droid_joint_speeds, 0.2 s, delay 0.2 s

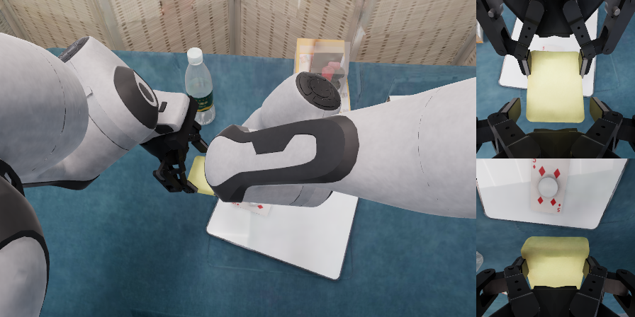R joints -14 20 46 -135 20 163 62, 464 83 114, 4 41 -91, -99 11 1, 62. L joints -24 8 20 -138 -47 133 84, 470 136 126, -4 -49 -87, -99 11 -1, 85. Camera 90 18 832, 50 5 -86, 10 -99 0

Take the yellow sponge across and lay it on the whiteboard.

[-0.31, -0.09, 0.16, -0.19, 0.20, 0.04, -0.27, 0.74, 0.15, 0.13, 0.09, 0.24, 0.08, -0.22, 0.03, 0.00]
